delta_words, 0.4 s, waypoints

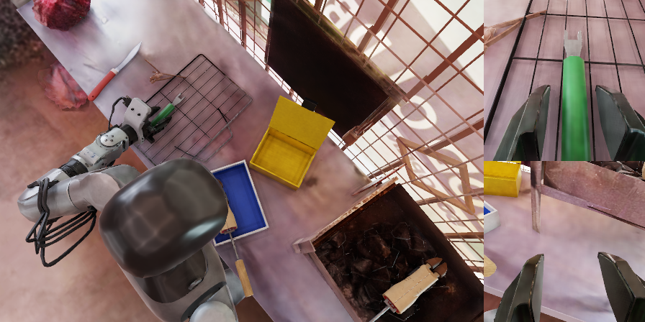R 72 724 -162, 53 33 78, 85 -13 -51, 41. L -206 853 346, 59 48 65, 75 -1 -66, 36. Camera 867, 0 97 25, 100 0 0

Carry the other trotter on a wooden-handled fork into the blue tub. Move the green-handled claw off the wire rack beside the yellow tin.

R right 37 up 25 near 25 cw 14 tipright 3 open 1 L down 1 near 1 tipaway 0 open 1
